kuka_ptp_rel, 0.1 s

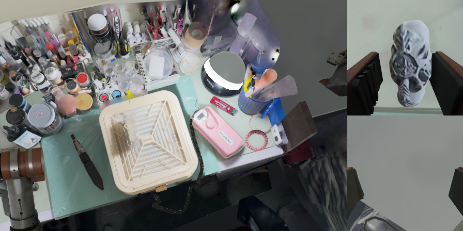R joints -79 53 102 -120 41 114 -19, 461 -438 105, 30 2 -95, 63 -76 18, 72. L joints -106 -98 95 -105 19 124 -98, 432 434 31, 0 21 -98, 100 -2 0, 40. Camera 218 88 1021, 27 -9 -96, -32 -95 0

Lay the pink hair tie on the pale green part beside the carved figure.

L: PTP_REL {A1 -0.50, A2 0.03, A3 0.12, A4 -0.70, A5 0.03, A6 1.26, A7 0.33}
L: GRIP(39.8)
